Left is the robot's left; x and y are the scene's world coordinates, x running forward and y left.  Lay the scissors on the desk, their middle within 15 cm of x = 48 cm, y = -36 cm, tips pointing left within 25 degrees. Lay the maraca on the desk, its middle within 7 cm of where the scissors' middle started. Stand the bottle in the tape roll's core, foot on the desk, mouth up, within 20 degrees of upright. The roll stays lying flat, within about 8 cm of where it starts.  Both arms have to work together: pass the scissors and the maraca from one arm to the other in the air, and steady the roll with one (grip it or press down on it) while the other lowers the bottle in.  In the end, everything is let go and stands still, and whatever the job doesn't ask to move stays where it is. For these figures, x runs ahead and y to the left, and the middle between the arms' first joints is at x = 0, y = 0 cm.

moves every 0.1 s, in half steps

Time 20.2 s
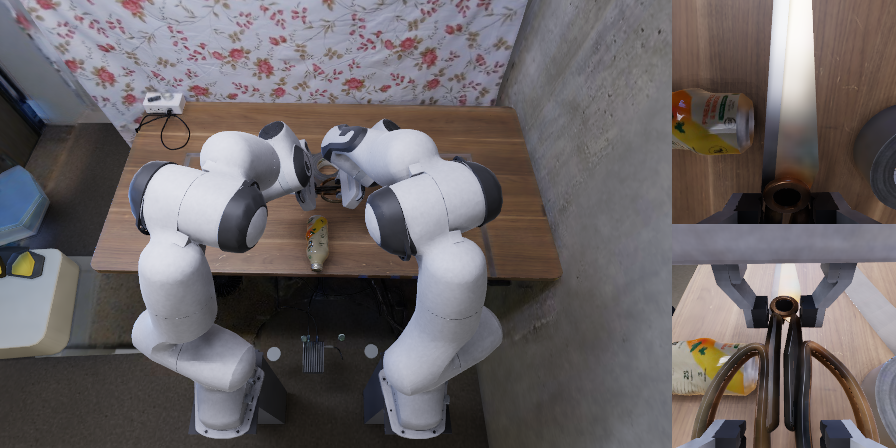C560 R501754428453588496493500600037e536636339 L483755427533594503490500600023e443635337

R494512502
R494512502
R496510501
R498504501499500498480
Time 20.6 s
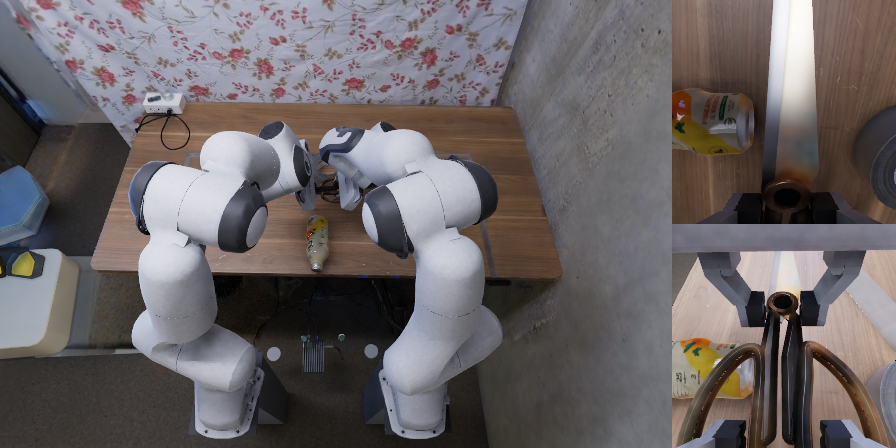C560 R500756428453588496493500600034e535637340 L483755427533594503490500600023e443635337

R500500500499500498480
R500498500500500500488
R500498500500500500488
R500498500500500500488
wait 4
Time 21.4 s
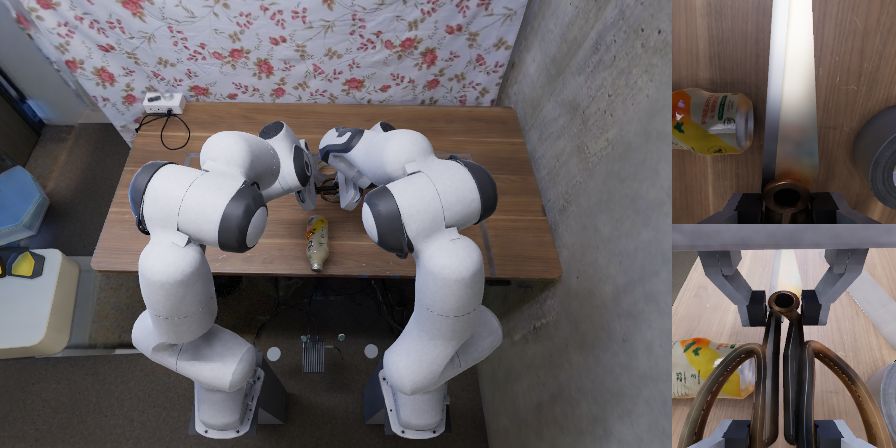C560 R500757428454588496493500600030e535637340 L483755427533594503490500600022e443635337

L501500498500500500519
L501500498500500500519
L499500498500500500517
hold
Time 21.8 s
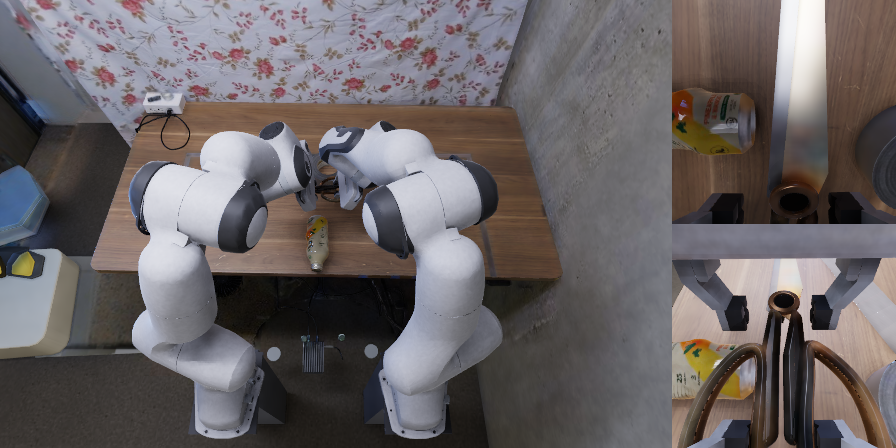C560 R499756429453588496493500600030e536637340 L483755427533594503491500600042e443635337

R502504499
hold
R525502501 L496486501
R550502500 L490472501
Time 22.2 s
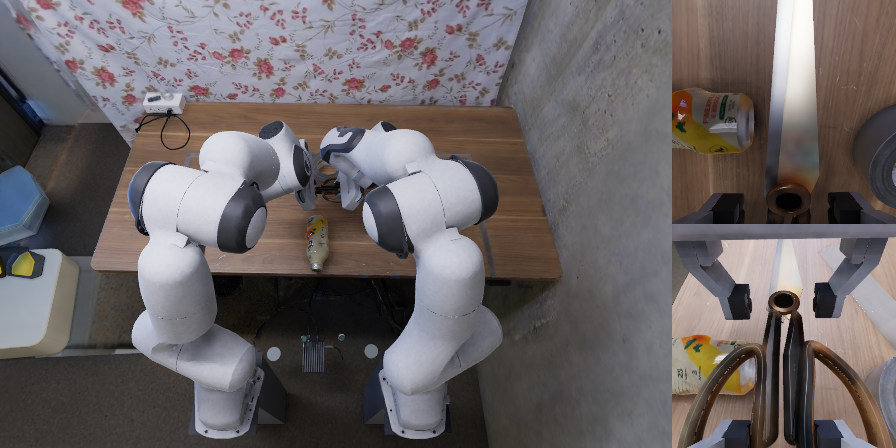C560 R502757429454589496493500600030e536637340 L482753427534594503490500600042e443634336

R570500498 L485462500
R570496496 L484462501
R563496496 L486466508
R563500496 L487464512499500498500
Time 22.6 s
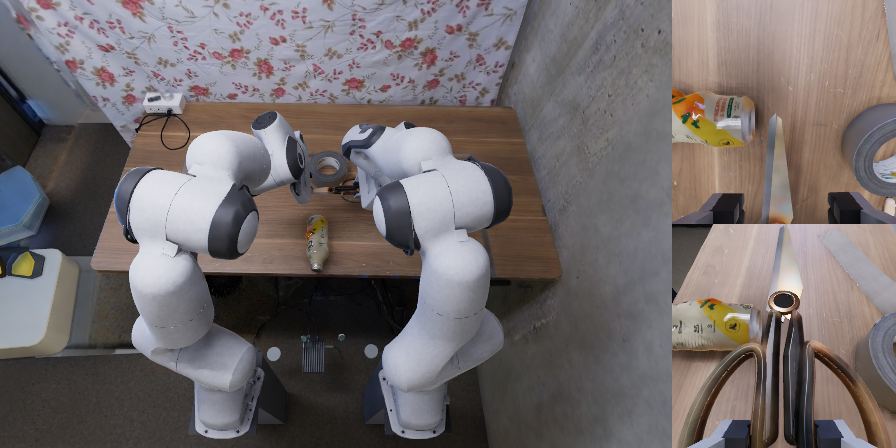C560 R517757428454589496493500600030e541636340 L479746428534594504490500600042e440632332

R567500495 L487466518
R567498495500502500490 L487470520
R564498492 L488474524499502498500
R564500490 L491476528
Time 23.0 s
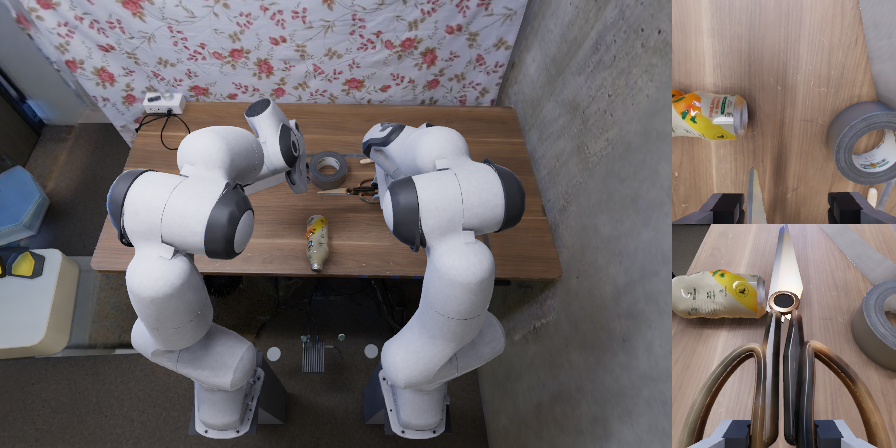C560 R530757428454589497494501600030e545635339 L477739432535593504490500600042e439631332

R566500491 L490480530499502496500
R567498493501502502490 L493484533
R564498492 L493486533499500498500
R563500488 L495486533501500498500
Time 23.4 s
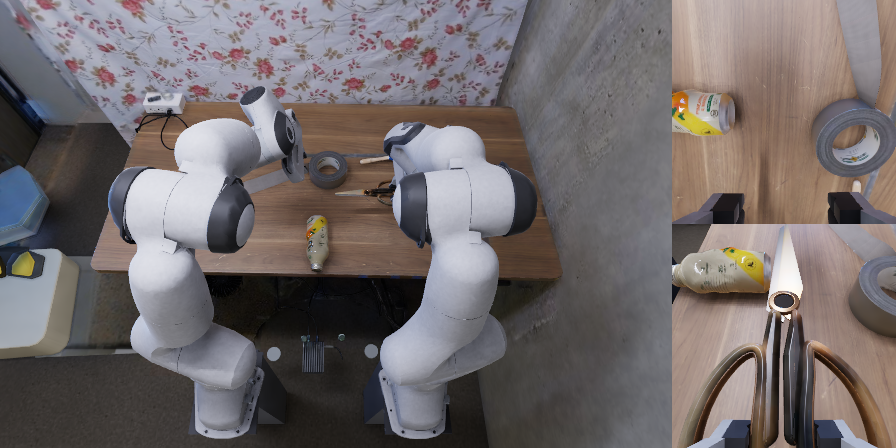C560 R544757426454589498495500600030e549634339 L475736439537593504491500600042e438633334

R565500487 L494488531
R566500489 L494488531499500496500
R566500489500502500490 L497494520
R563500488 L498500507
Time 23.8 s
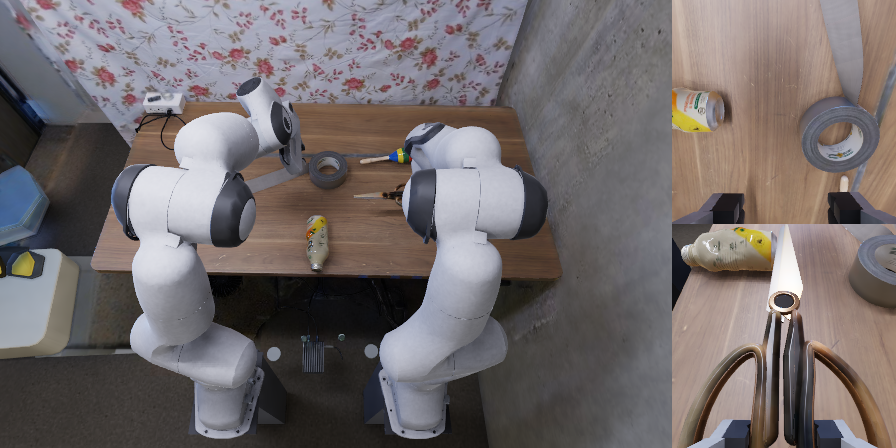C560 R558757424454589498497500600030e553634339 L474734444539592504491500600042e438634337

R563504488
R563506488
R564512492
R564514492500502500490
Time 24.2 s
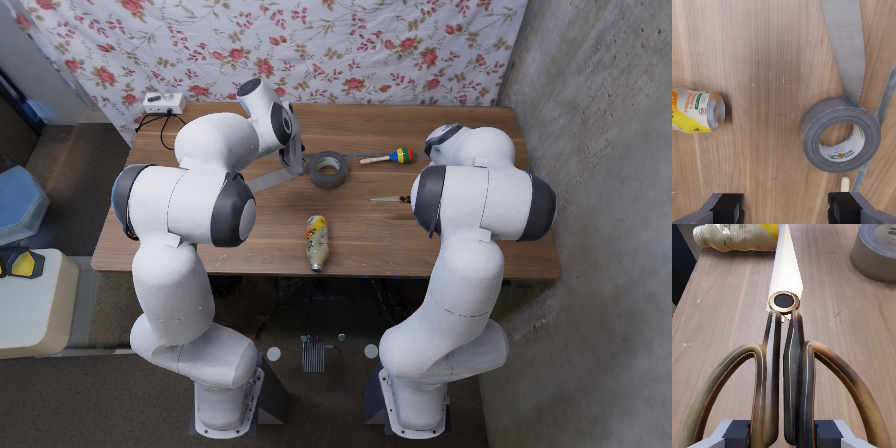C560 R571759421454589498497500600030e556635341 L474734443539592504491500600042e438634337

R560522491
R560526491
R552538493
R549544496501502502490
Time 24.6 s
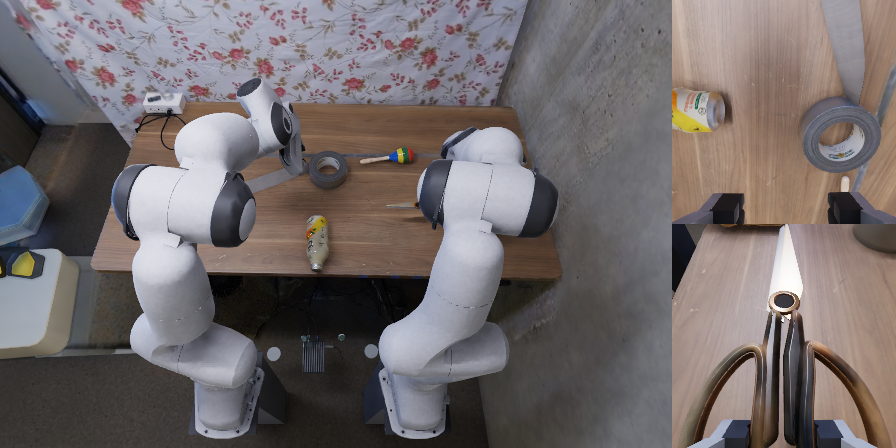C560 R583765419454589498498501600030e560639346 L474734443539592504491500600042e438634337

R536554496
R530558497
R517560501
R507554504
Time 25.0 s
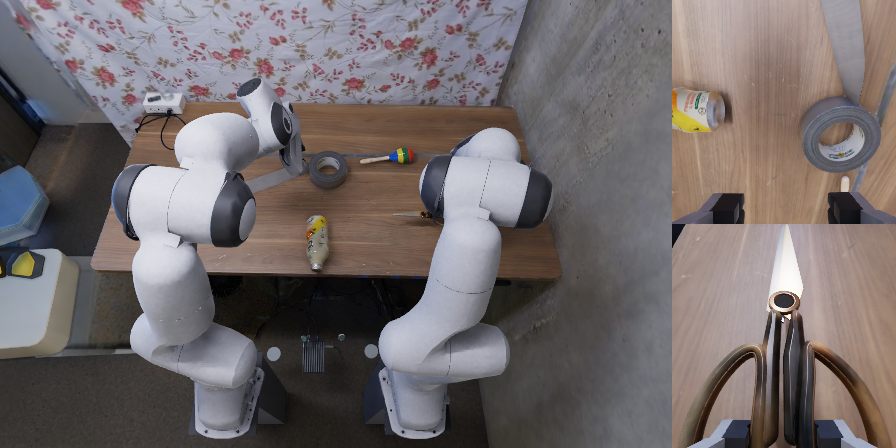C560 R589776418454589498499501600030e562645353 L474734443539592504491500600042e438634337

R504540505
R503532503
R502526501
R499526502
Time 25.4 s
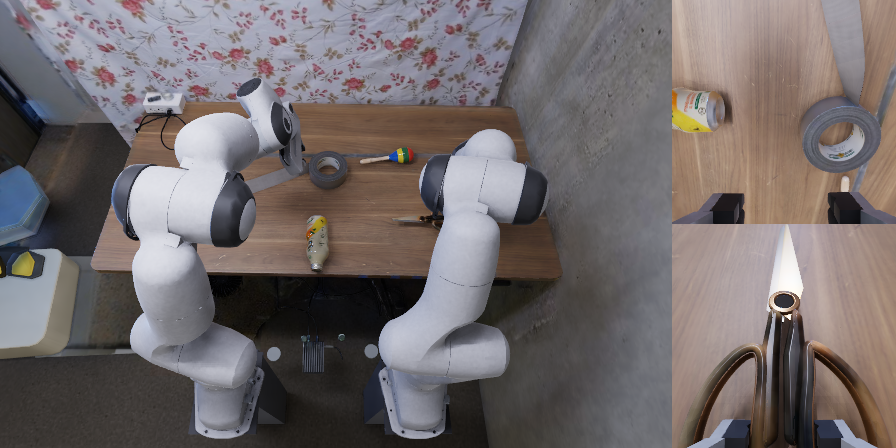C560 R589783418454589498499501600030e564649357 L474734443539592504491500600042e438634337

R499520504
R499514504502502501490
R501514502
R501516502
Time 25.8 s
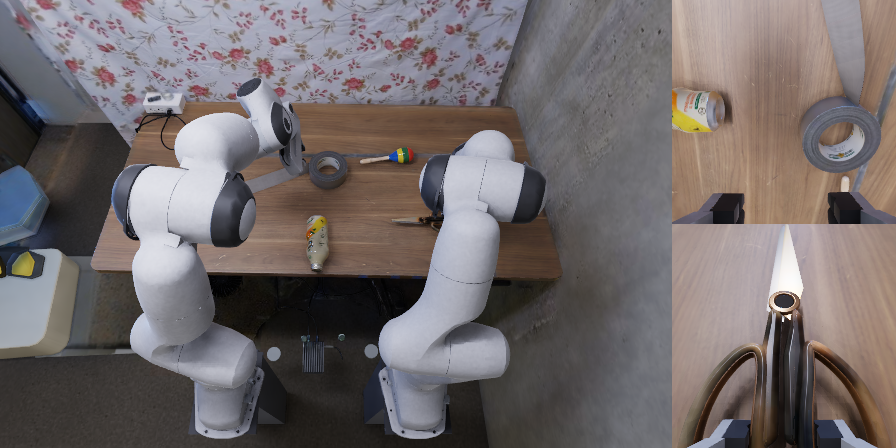C560 R589786418453588499499501600030e564651358 L474734443539592504491500600042e438634337

R501518502
R499514504
R501508502
hold
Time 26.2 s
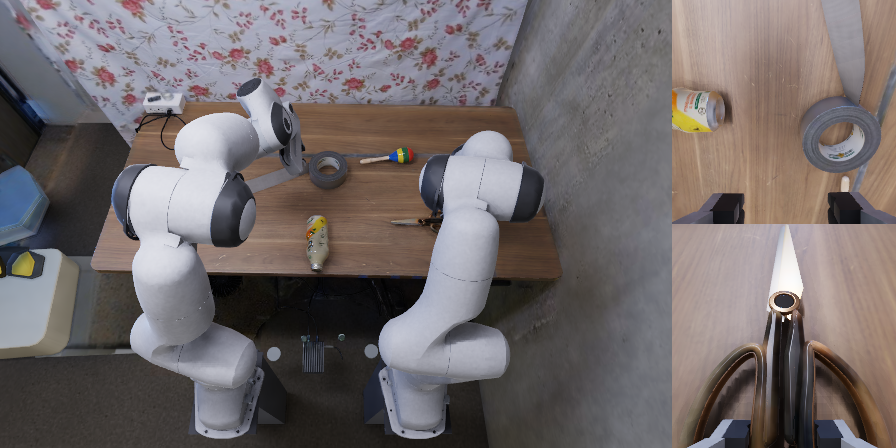C560 R589788418453588499499500600030e564652359 L474734443539592504491500600042e438634337

hold
hold
hold
hold
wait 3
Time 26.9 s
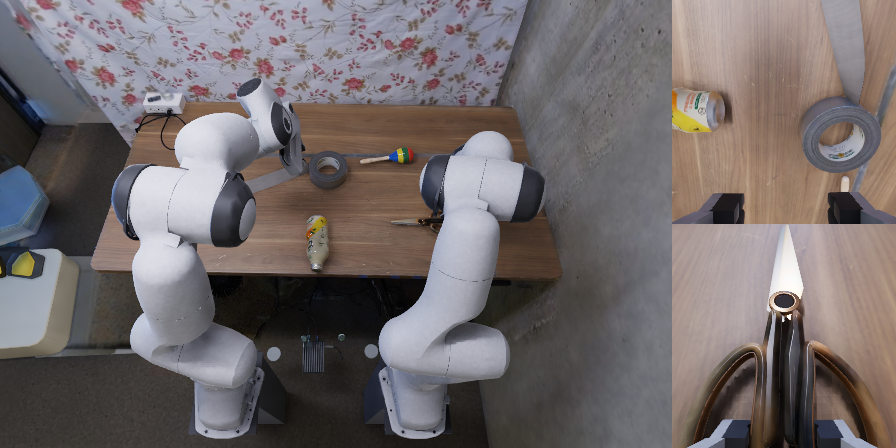C560 R589788418453588500499500600030e565652359 L474734443539592504491500600042e438634337

R500500500500500500514
R500500500500500500508
R500500500500500500507
hold
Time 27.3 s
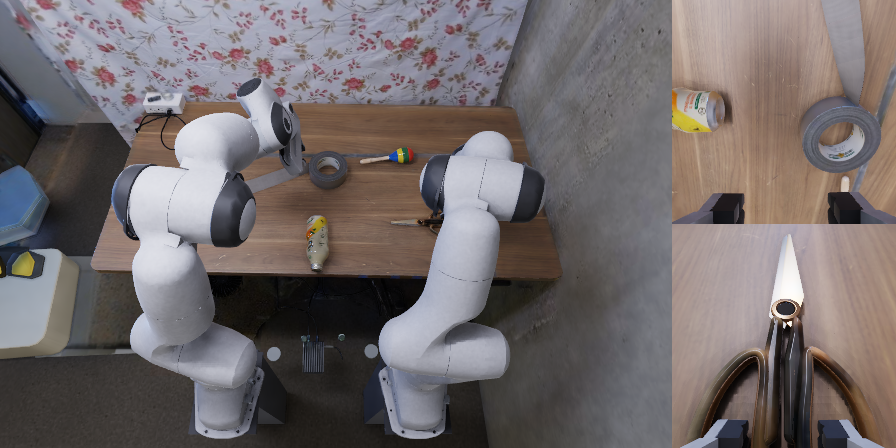C560 R589788418453588500499500600035e565652359 L474734443539592504491500600042e438634337

hold
hold
hold
R511478501
R523456502
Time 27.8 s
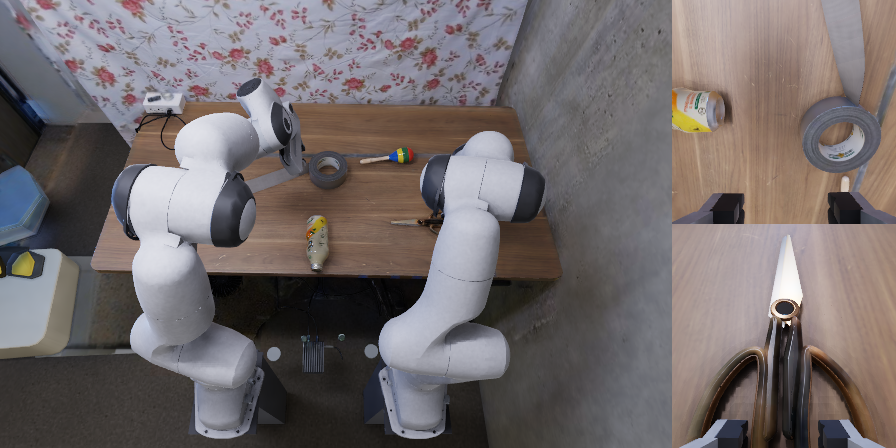C560 R590786419453589500499500600035e565651359 L474734443539592504491500600042e438634337

R526434511499500498500
R518432520499498496500
R500448535498498494500
R488458545496498495500
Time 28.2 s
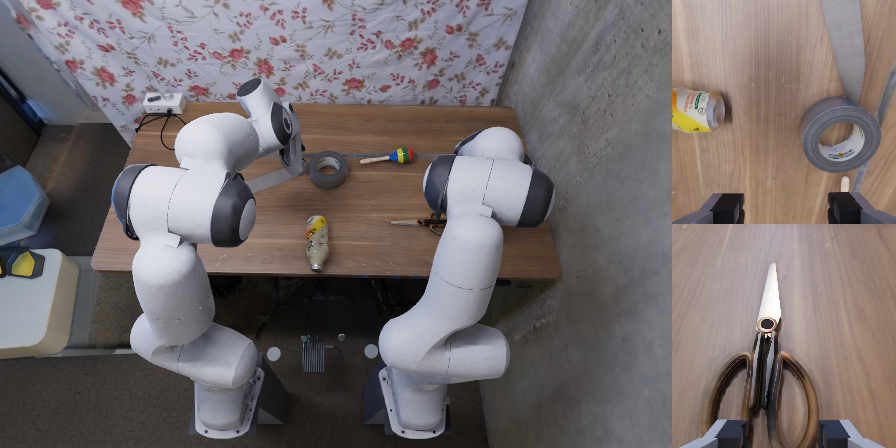C560 R593774424456590500499499600035e564647354 L474734443539592504491500600042e438634337

R484466553496498495500
R483470555498498494500
R481478556498498494500
R476484555498496494500
